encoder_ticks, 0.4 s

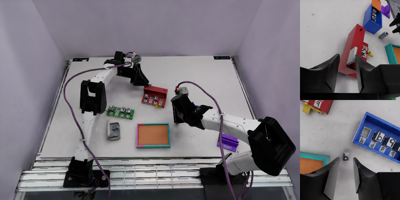R joints 41 79 43 -17 20 26, 276 -129 79, 66 10 -75, 14 -99 0, 29. L joints -12 152 133 -46 79 40, 489 31 92, -13 -97 -18, -91 5 41, 35. Camera -172 7 881, 56 1 -83, -2 -100 -2
2509,2946,2536,1855,2280,2339,29,1911,3783,3562,1525,2943,2502,35

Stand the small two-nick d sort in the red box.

2512,2951,2522,1881,2278,2332,29,1911,3783,3562,1525,2943,2502,35
